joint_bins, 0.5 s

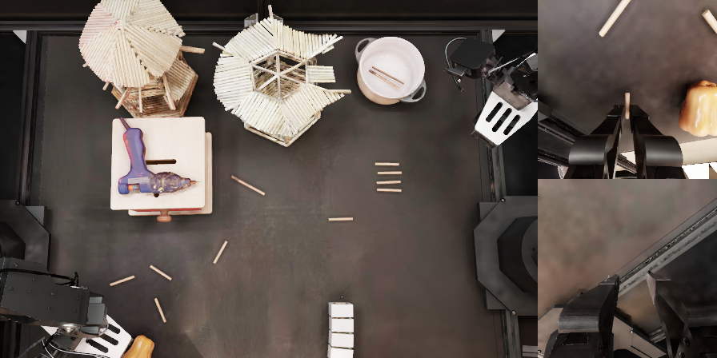R joints -64 -17 42 -1 65 -23, 215 -370 106, -2 -2 -100, 76 -65 -1, 25. L joints -16 -5 52 -22 54 118, -123 281 34, -30 19 -94, -48 -88 -2, 3. Camera -2 -3 871, 16 -1 -99, -1 -100 1

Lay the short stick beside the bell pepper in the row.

128 128 128 128 128 128 113 128 127 127 128 129 128 0
